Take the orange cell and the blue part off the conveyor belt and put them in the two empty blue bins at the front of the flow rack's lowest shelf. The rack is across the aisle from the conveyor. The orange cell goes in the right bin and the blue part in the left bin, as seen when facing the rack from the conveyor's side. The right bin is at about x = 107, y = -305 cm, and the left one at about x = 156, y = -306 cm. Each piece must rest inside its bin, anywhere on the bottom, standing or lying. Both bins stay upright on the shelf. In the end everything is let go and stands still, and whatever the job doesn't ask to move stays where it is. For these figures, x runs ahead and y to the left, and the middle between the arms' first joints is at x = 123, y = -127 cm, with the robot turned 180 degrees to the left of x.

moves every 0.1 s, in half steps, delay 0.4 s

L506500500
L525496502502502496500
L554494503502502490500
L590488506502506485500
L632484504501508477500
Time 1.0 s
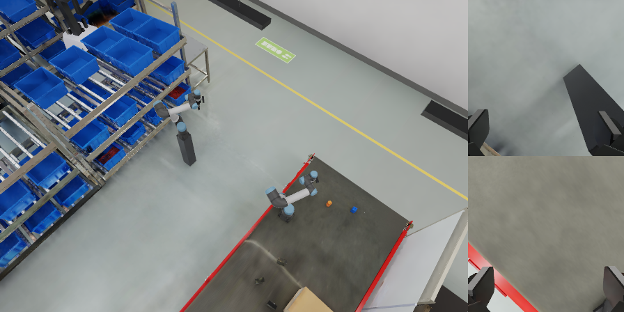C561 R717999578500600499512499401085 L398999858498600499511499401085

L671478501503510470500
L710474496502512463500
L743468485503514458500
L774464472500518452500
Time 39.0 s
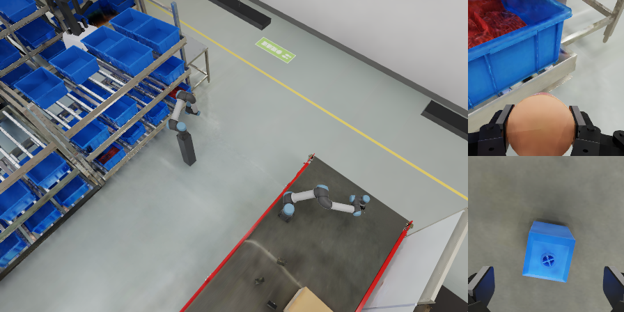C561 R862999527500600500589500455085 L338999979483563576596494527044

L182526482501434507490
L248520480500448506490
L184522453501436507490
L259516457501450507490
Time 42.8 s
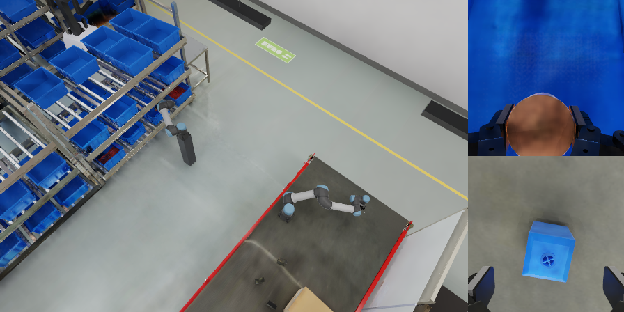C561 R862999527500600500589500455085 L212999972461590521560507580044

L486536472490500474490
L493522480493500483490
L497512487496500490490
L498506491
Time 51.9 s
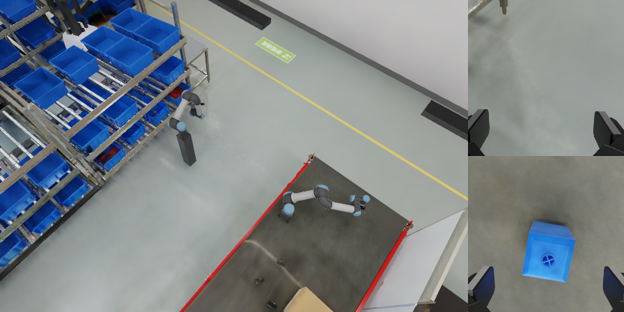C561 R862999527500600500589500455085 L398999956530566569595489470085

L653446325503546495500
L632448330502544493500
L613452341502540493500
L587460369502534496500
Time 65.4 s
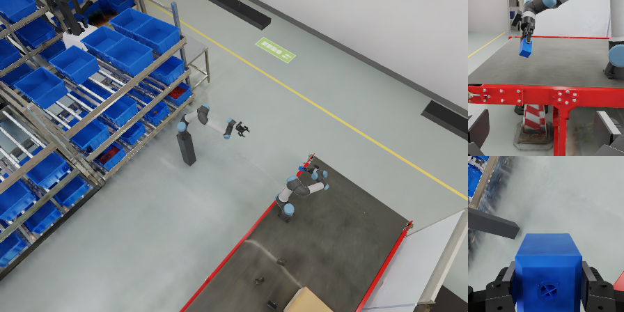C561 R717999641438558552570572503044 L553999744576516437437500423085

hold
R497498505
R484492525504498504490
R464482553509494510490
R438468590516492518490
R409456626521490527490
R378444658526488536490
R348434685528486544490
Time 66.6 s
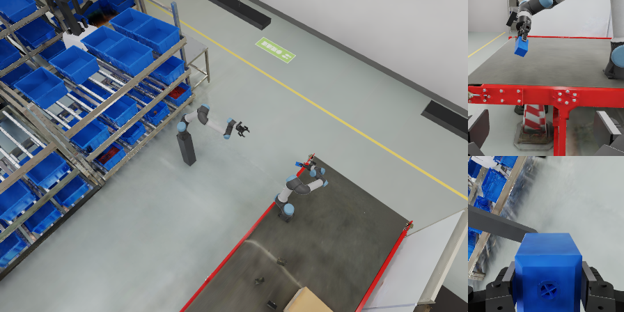C561 R704999657429545554560579514044 L553999744576516437437500423085

R344450640517492541490
R313446654517492549490
R287448661514492555490
R326460629510494545490
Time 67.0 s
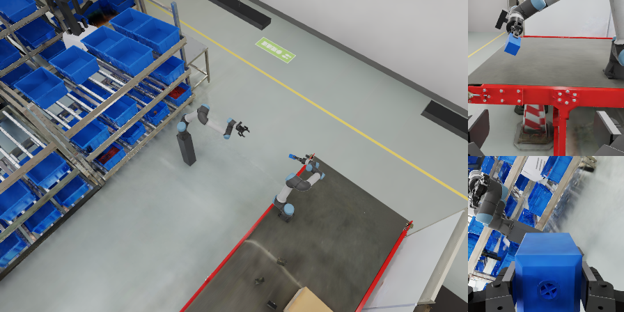C561 R684999679419524554543586526044 L553999744576516437437500423085

R296462637508496552490
R272468637505496554490
R313478609502498544490
R286484611500500548490
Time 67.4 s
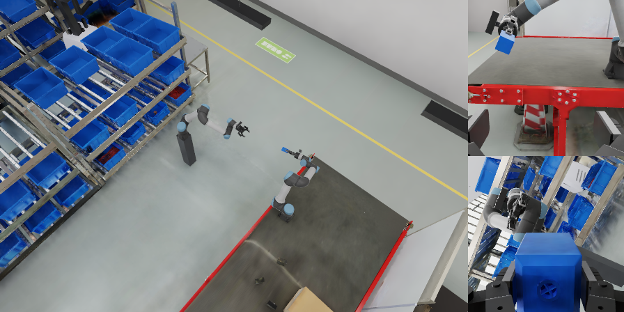C561 R658999699414500552521591535044 L553999744576516437437500423085

R267494607496500549490
R312500583496500538490
R292508582493502541490
R280518574490502540490
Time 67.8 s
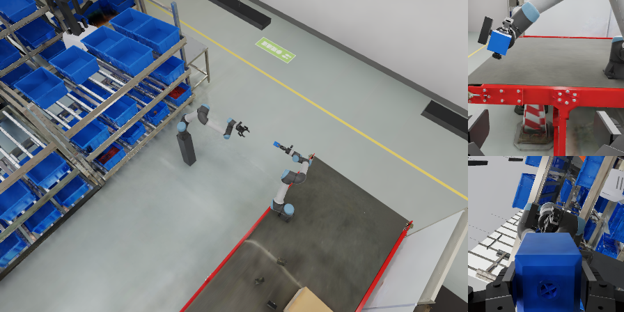C561 R634999713415482550502593536044 L553999744576516437437500423085

R265526569488504540490
R260536560485506540490
R272542547484506536490
R300544533484506530490
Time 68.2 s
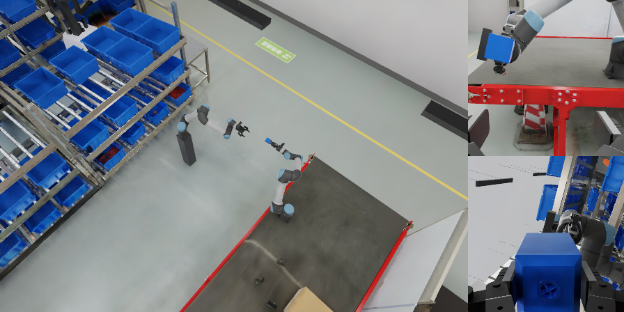C561 R609999723420469551486593535044 L553999744576516437437500423085

R336542522487504525490
R379536514490504516490
R422528508494502511490
R456522504495502507490
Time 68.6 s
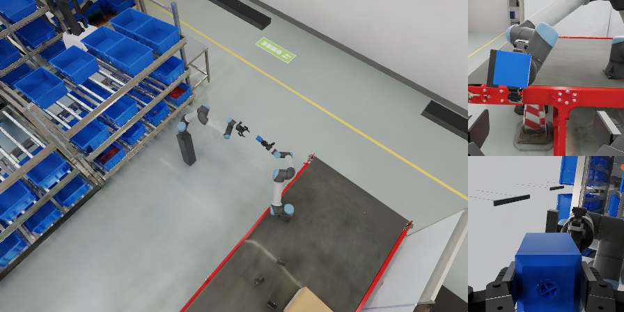C561 R584999729426461555474592530044 L553999744576516437437500423085

R477516504
R490514504
R496512504
R498510504
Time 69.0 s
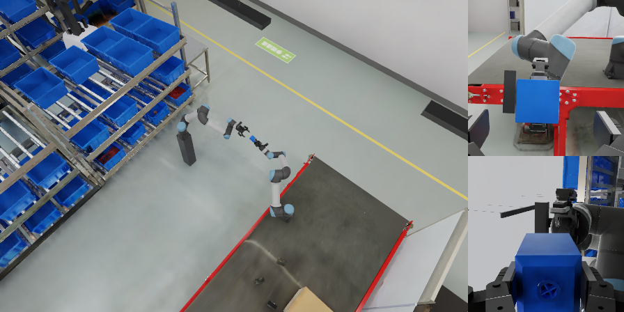C561 R570999730429458557468591527044 L553999744576516437437500423085

R500510503
R500506503
R500504500
hold
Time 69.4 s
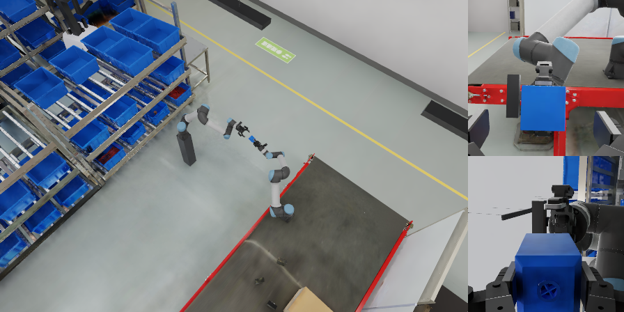C561 R569999730430458558467591527044 L553999744576516437437500423085

hold
hold
hold
L519508486497500497500
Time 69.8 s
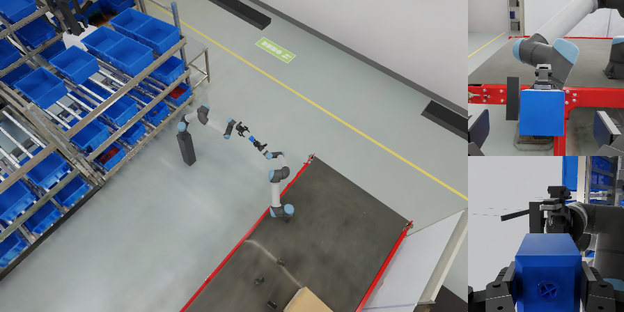C561 R569999731430458558467591527044 L553999743576515437437500423085

L558526457490500485500
L589548429482500476500
L593558424480500475500
L572550439483500481500
L546538459488500487500
R500496500 L524524479493500493500
R500496500 L512514489
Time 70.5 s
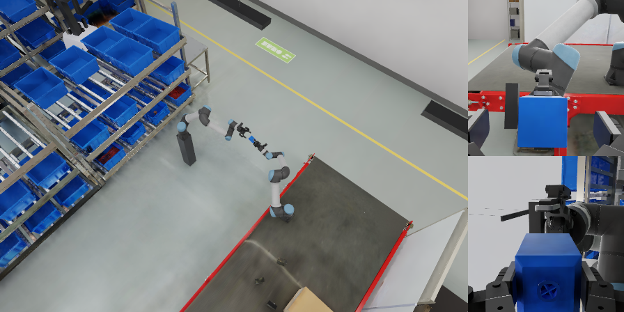C561 R569999731430458558467591526044 L562999737577506437437500423085

R500496500 L506510495
R501496501 L503508497
R501496501 L501506499
R500496500 L500504500
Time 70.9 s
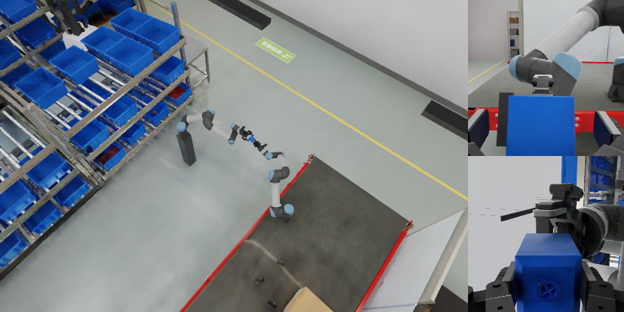C561 R569999731430458558467591526044 L566999733577500436436500423085

R500496500
hold
hold
hold
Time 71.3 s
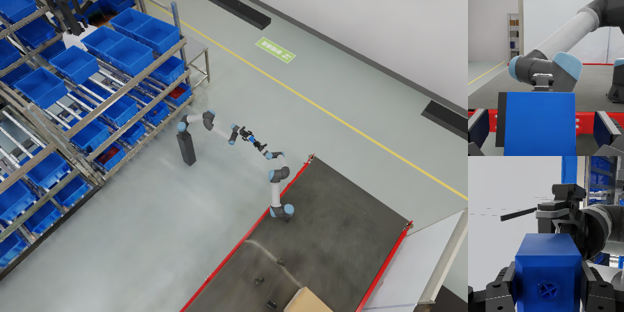C561 R569999731430458558467591526044 L566999733577500437437500423085

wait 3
L500498500500500500460
L500496500500500500460
L500496500500500500460
L500496500500500500460
L500496500500500500460
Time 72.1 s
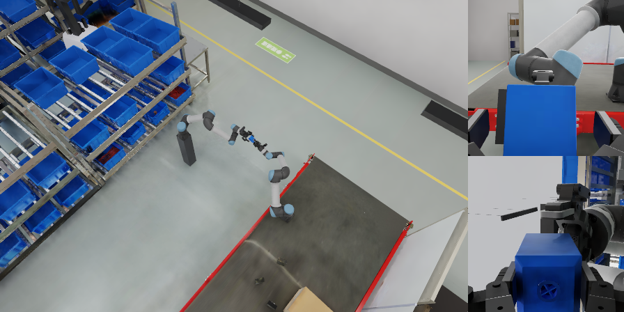C561 R569999731430458558467591527044 L566999733577500437437500423084

L500496500500500500460
L500496500500500500460
L500496500500500500460
R500502500500500500540 L500498500500500500460
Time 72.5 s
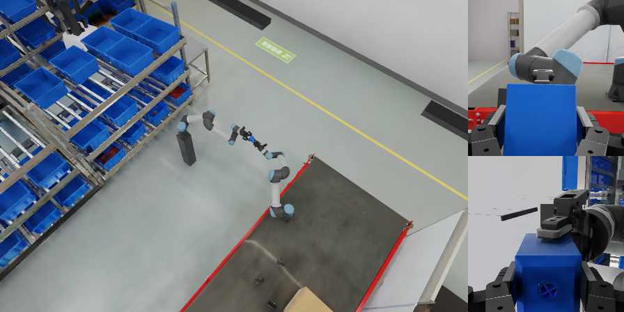C561 R569999731430458558467591527044 L566999733577501437437500423045

R500502500500500500540
R500502500500500500540
R500502500500500500540
R500504500500500500540
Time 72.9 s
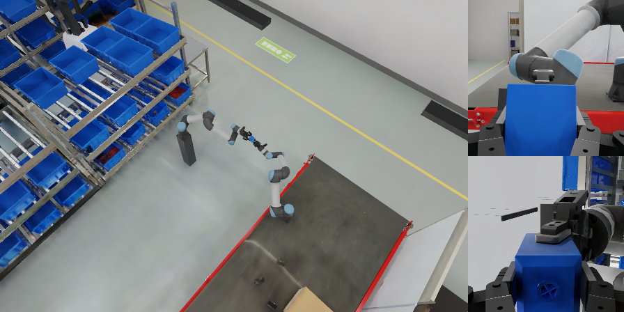C561 R569999731430458558467591527044 L566999733577501437437500423043

R500504500500500500525
R500504500500500500511
hold
R500504500
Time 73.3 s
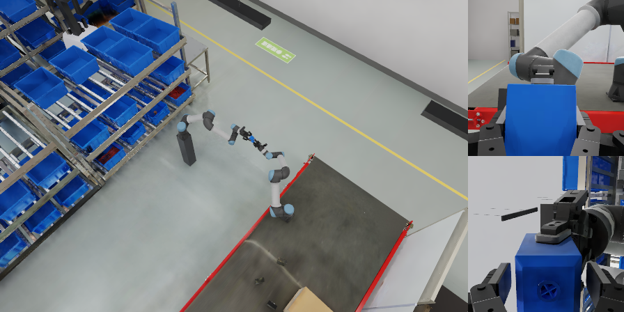C561 R569999731430457558467590527079 L566999733577501437437500423043

R500504500
R500504500
R500504500
R500504500
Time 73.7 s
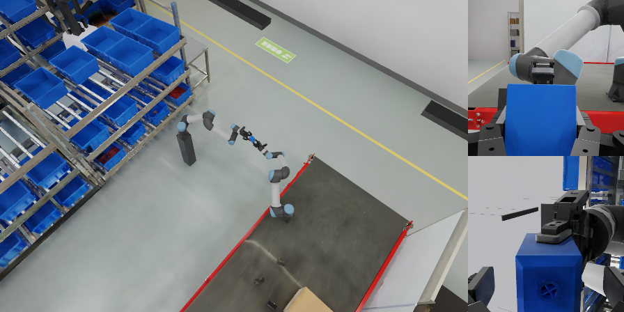C561 R569999730430457558467590527085 L566999733577501437437500423043

R500504500
R500504500
R500504500
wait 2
R515512490
R547530466
R576544438
R585542430
R569526442
R546512459
R527498476
R513490488
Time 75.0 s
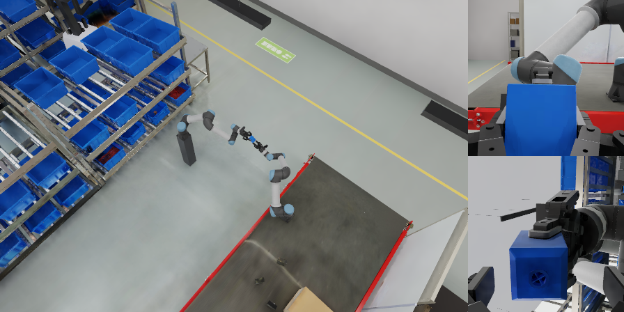C561 R576999725430458558467591526085 L566999733577501437437500423043

R507486493
R504484496
R503486497
R501488499
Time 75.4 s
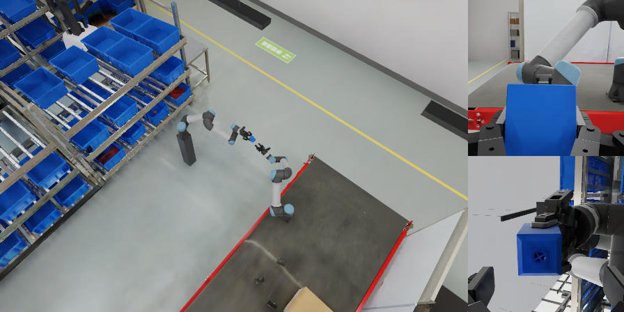C561 R580999722430458558467591526085 L566999733577501437437500423043

R500492500
hold
hold
hold
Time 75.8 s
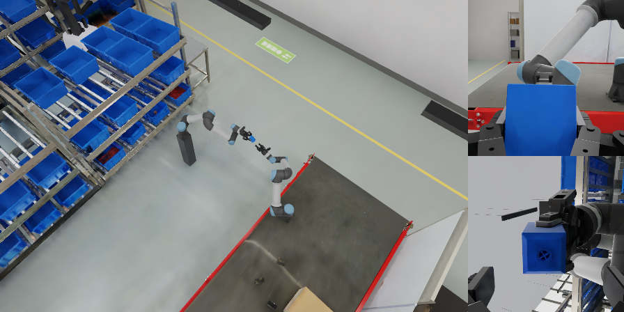C561 R580999721430458558467591527085 L566999733577501437437500423043

hold
L501514526500496500490
L507554598501488504490
L504614707505474509490
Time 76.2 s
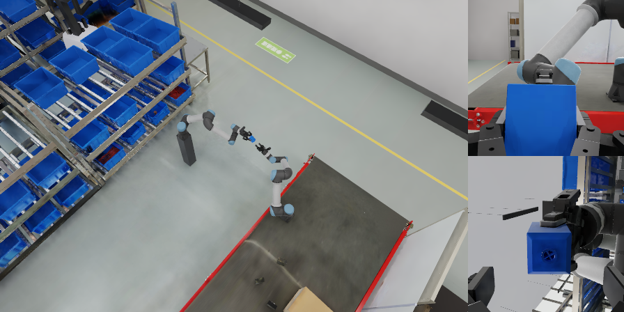C561 R580999721430457558467590527085 L566999734578500437437500422043

L505608696505476509490
R500504500 L487666800505464514490
R500504500 L485636740505470512490
R500504500 L484608685504478510490
R500504500 L451652768505466514490
R500504500 L454624714503472513490
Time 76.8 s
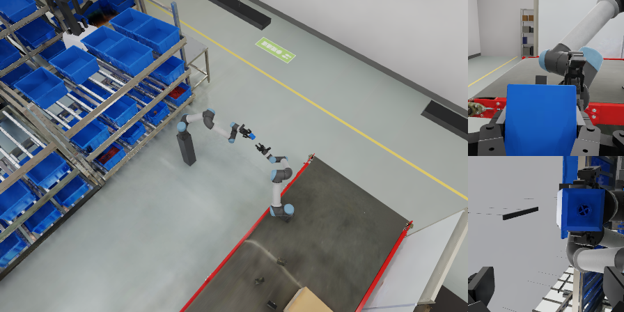C561 R580999721430457558467590527085 L567999753583503444444499417043

R500504500 L459604675504478510490
R500504500 L410650769503464516490
L423624718503472513490
L435604677502476511490
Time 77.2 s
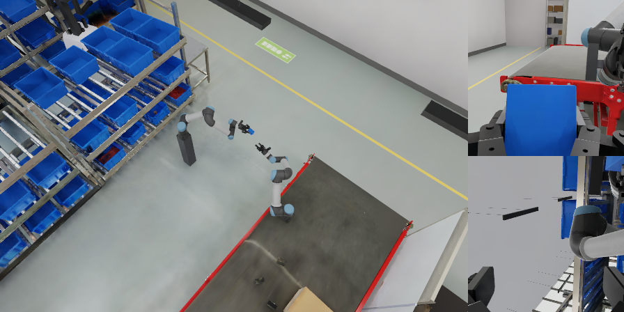C561 R580999721430457558467590527085 L564999782589508454454498411043

L372644763502462517490
L393618709501470513490
L409598669499476511490
L341630739500464516490
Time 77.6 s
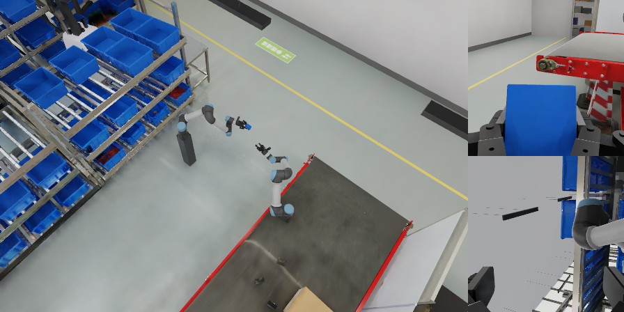C561 R580999721430457558467590527085 L555999810593513466466498406043

L366606687499470514490
L390586650499476511490
L323612699499466517490
L357590655499472514490
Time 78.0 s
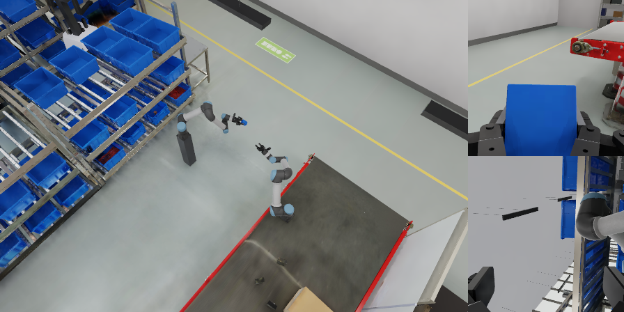C561 R580999721430457558467590527085 L542999835596517478478496402043

L285616703497460518490
L324592658499468514490
L284600669498462515490
L334574623498472513490
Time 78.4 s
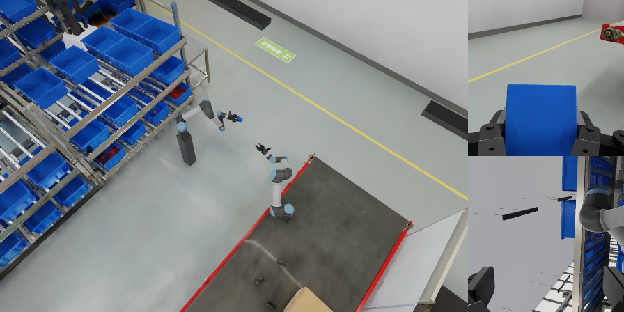C561 R580999721430457558467590527085 L525999857597522490491495401043

L323572616498472513490
L350560593496476511490
L387546565497482508490
L424532541498488507490
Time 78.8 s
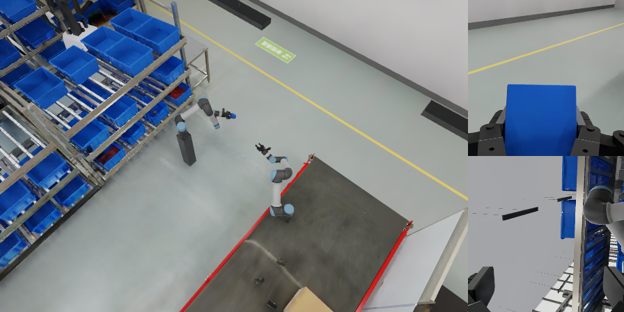C561 R580999721430457558467590527085 L504999875596527502504494400043

L458522521498494504490
L477516510
L487514506
L491512502
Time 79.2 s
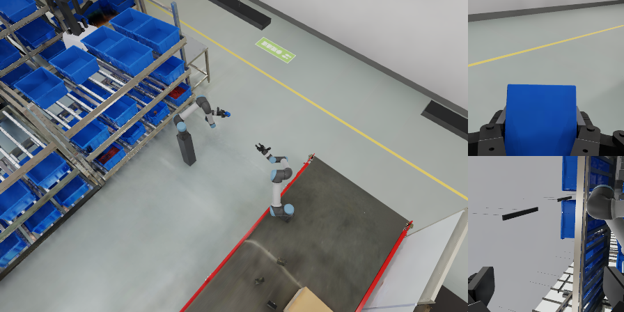C561 R580999721430457558467590527085 L489999885595530510513494401043

L493510501
L497508500
L499504499
hold
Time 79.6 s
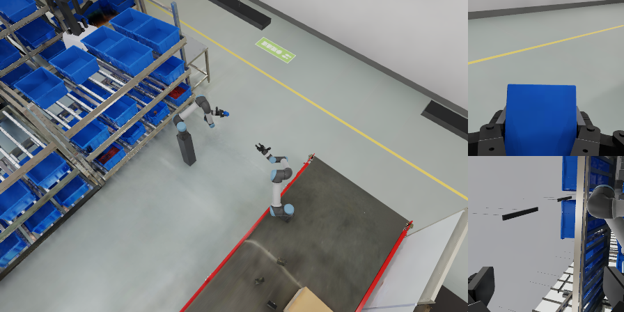C561 R580999721430457558467590527085 L486999886594531512514494401043

hold
hold
hold
L492500512500498500490
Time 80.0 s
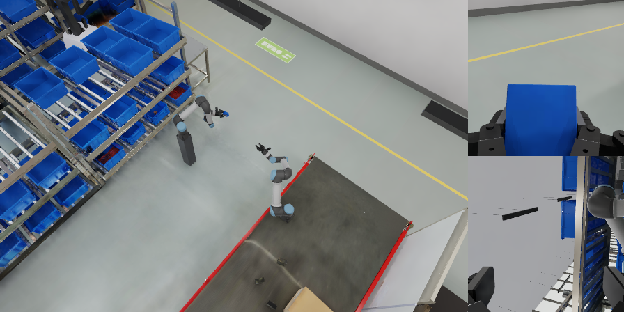C561 R580999721430457558467590527085 L485999886594532512514493401043

L467508548500490503490
L424520602500478503490
L368536662498464507490
L304552716498450510490
L328546683498458507490
L277556707497448508490
L329542651498462507490
